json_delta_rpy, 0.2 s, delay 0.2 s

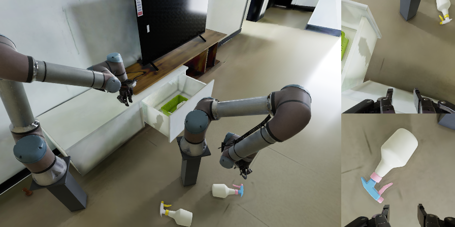R -93 -697 180, 3 1 -100, 94 33 3, 47. L 333 -49 541, -8 -9 -99, -80 60 1, 36. Camera -603 -117 1314, 70 -16 -69, -22 -98 0

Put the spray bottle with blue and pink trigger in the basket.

{"right": {"position": {"x": -9.7, "y": 13.3, "z": -12.0}, "rotation": {"roll": 0.0, "pitch": 0.4, "yaw": -10.4}}}
